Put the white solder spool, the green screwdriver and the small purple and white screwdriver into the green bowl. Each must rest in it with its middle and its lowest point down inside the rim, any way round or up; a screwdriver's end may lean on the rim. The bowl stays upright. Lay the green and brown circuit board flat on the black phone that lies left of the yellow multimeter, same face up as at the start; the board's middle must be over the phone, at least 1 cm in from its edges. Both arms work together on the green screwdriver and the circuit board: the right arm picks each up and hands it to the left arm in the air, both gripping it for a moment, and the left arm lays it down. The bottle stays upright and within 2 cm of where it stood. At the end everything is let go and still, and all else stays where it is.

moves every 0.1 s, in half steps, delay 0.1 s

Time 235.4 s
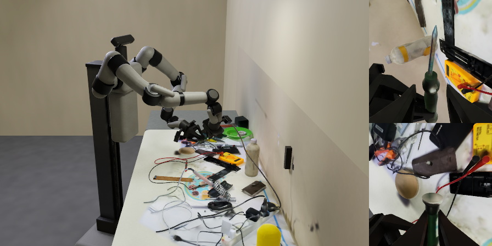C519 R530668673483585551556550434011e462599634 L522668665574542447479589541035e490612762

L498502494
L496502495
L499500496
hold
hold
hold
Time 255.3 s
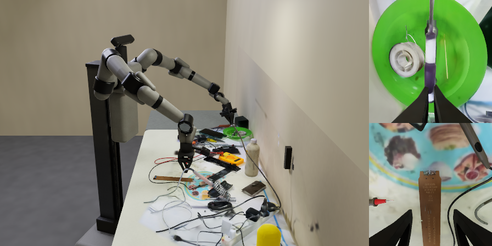C519 R500688619500600499484499401047e444582618 L574686766530591472409536520006e483597787

R502546512503498501500e526516524 L495546498
R507536512e527508526 L493546494
R505526509 L494536496
R511516511 L497522493
R503518507 L497514493
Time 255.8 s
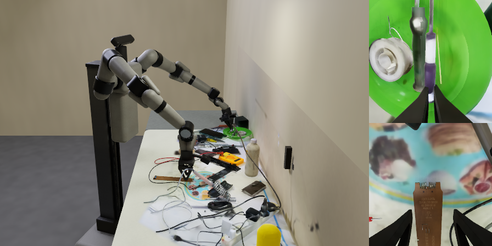C519 R500697619500600498486498401047e448587622 L574694767529592475408534519006e484601785

R498516507 L497508493
R500514506e511500513 L496508495
R502510506e512496515 L497506497
R500506506 L497504497
R507500508 L498502494
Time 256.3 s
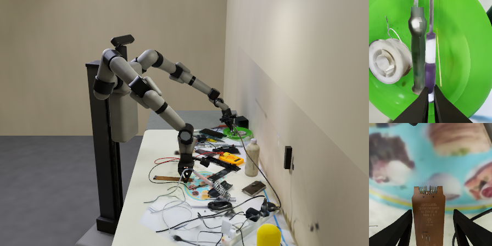C519 R500700620500600499486499401047e450588624 L574695767530592475408535519006e484602784

R501502504 L498504494
L499504496
R500502504 L497502499
hold
hold
